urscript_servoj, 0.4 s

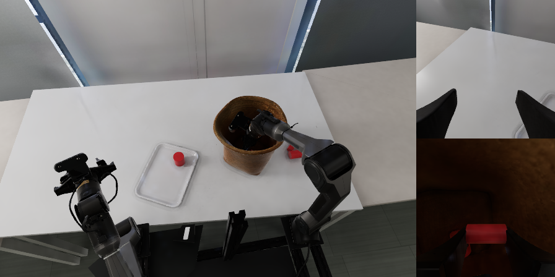R joints 29 97 -61 -14 40 -19, 354 -165 110, 37 -1 -93, 76 -57 31, 48. L joints 27 28 -34 2 43 -2, 172 393 280, 75 44 -50, 46 -88 -10, 79. Camera -182 21 972, 53 -1 -85, -6 -100 -2
servoj([0.5005, 1.6919, -1.0646, -0.2484, 0.7016, -0.3377]) # right
rq_move(132) # right
servoj([0.4663, 0.4946, -0.5959, 0.0370, 0.7581, -0.0343]) # left
rq_move(52) # left

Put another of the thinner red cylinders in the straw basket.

servoj([0.5134, 1.7953, -1.0219, -0.3319, 0.5772, -0.2408]) # right
rq_move(243) # right
rq_move(51) # left
